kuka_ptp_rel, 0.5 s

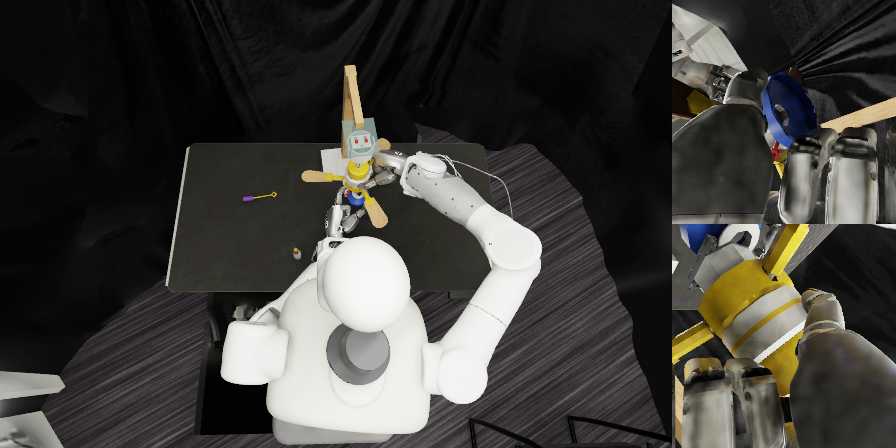R joints 105 -30 -35 74 -45 5 11, 544 6 261, -20 67 -72, -96 -26 2, 76, tips -52 -59 203, -50 -149 201, -17 -80 100, 3 -81 93, 21 -87 83. L joints 11 -4 53 78 -97 -45 1, 513 2 159, 71 -71 1, 71 71 -3, 68, tips -44 66 201, -45 149 201, -13 80 100, 8 81 93, 26 87 83. Camera 1 43 1275, 35 2 -94, 9 -100 1

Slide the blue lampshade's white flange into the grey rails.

R: GRIP(33.3)
L: PTP_REL {A1 1.63, A2 0.48, A3 0.73, A4 -2.09, A5 0.94, A6 0.87, A7 0.82}
L: GRIP(23.3)
